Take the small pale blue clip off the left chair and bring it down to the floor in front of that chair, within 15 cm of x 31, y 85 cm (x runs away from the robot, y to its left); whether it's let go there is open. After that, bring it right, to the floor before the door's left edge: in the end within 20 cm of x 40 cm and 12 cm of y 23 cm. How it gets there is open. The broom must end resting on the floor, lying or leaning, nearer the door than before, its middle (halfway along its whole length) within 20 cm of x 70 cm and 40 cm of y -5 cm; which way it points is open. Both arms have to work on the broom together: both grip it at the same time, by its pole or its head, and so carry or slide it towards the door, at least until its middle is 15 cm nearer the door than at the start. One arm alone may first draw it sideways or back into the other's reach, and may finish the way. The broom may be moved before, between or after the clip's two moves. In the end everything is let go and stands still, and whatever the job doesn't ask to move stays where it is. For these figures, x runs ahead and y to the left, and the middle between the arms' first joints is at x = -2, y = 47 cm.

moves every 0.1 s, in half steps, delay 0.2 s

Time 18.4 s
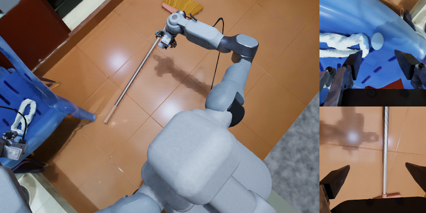C580 R507806401482597515416477549100e596713343 L337733245467593513473503404058e410672160

hold
L494524497500500500486
L487546493500500500486
L486560492499500498490
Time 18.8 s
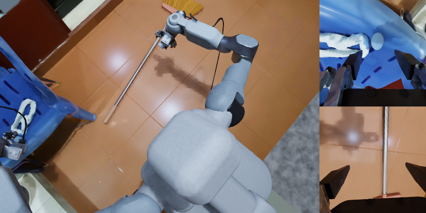C580 R507806401482597515416477549100e596713343 L337733245467593513472504404057e410672160

L486556496
L488542499e497496506
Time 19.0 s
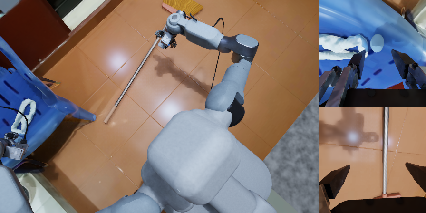C580 R507806401482597515416477549100e596713343 L335738245467593513472504404047e410673160

L492530502e498490508
L491516500
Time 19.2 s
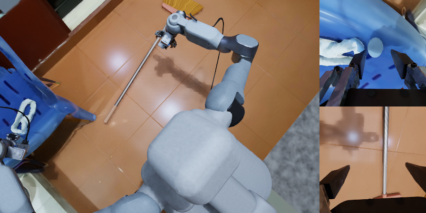C580 R507806401482597515416477549100e596713343 L334743245467593514472504404045e409674161

L494510501
L498506501500500500460
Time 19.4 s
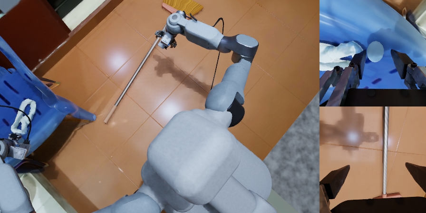C580 R507806401482597515416477549100e596713343 L333746245467594513472504404045e409673162

L500506500500500500460
L500502500500500500468
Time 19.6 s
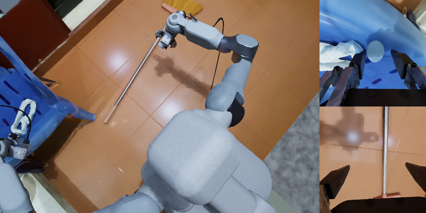C580 R507806401482597515416477549100e596713343 L333747245467593513472504404039e409673162

L500502500500500500478e500488500
L500502500500500500478e500488500
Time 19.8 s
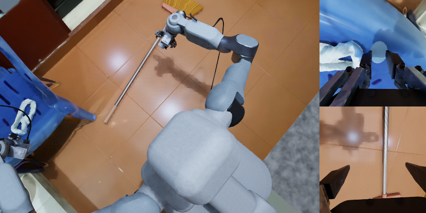C580 R507806401482597515416477549100e596713343 L333747245467593513473504404024e409673162

L501502497498500501478
hold
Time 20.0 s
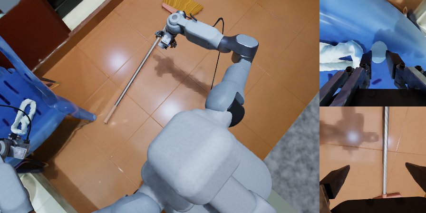C580 R507806401482597515416477549100e596713343 L333747245467593514473504404024e409672162

hold
hold
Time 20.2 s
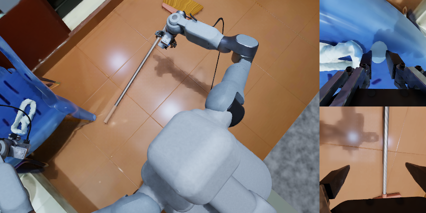C580 R507806401482597515416477549100e596713343 L332747245467593513473504404024e409672162

hold
hold
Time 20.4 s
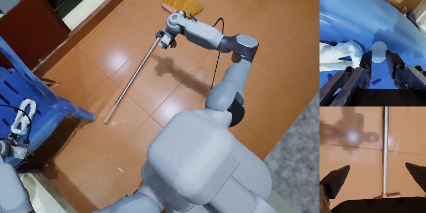C580 R507806401482597515416477549100e596713343 L332747245467593513473504404024e409672162

hold
L503476496499500498490
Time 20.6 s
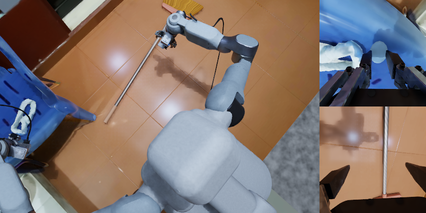C580 R507806401482597515416477549100e596713343 L332747245467593513473504404024e409672162

L505450493498498496490
L527420492499496498490
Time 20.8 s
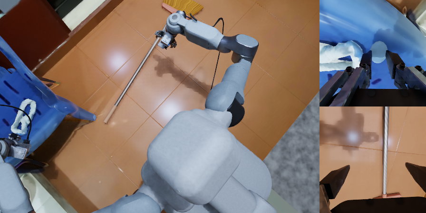C580 R507806401482597515416477549100e596713343 L333747245467594513473503404024e409671162

L553406492502494499490
L591434496502496499490
